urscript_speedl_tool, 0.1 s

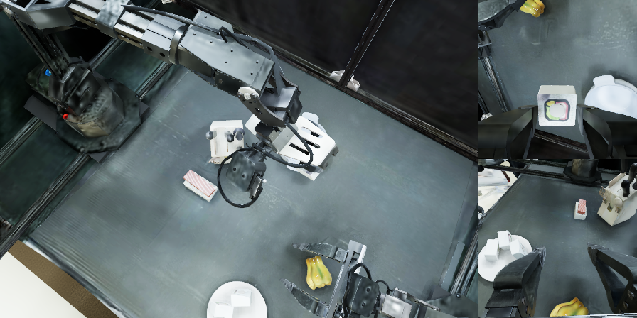R 95 583 12, -85 33 41, 40 -10 91, 55. L 121 504 180, 43 88 -19, -64 45 62, 37. Camera 706, 0 94 35, 100 0 0

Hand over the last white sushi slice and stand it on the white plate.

speedl(in_tool([0.032, 0.099, -0.022, -0.27, 0.53, 0.29]), a=5) # right
rq_move(46) # right
speedl(in_tool([0.220, -0.018, 0.081, 0.92, 0.16, -0.41]), a=5) # left
rq_move(162) # left
